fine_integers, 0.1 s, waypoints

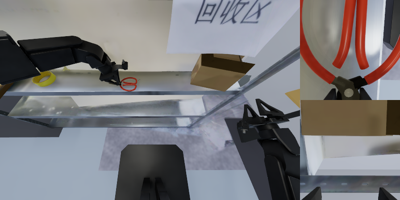R 406 -423 76, 100 4 3, -3 1 100, 51. L 561 201 37, 1 -25 -97, -100 -6 1, 20. Base. Camera 219 24 436, 50 0 -87, 0 -100 0
40587,-42270,7567,11626,12236,12461,5059,56090,20061,3724,21476,-20196,2675,1997,0,0,0

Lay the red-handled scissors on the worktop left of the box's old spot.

40587,-42271,7564,11549,12404,12486,5017,56119,21458,3842,21977,-19718,2785,0,0,0,4
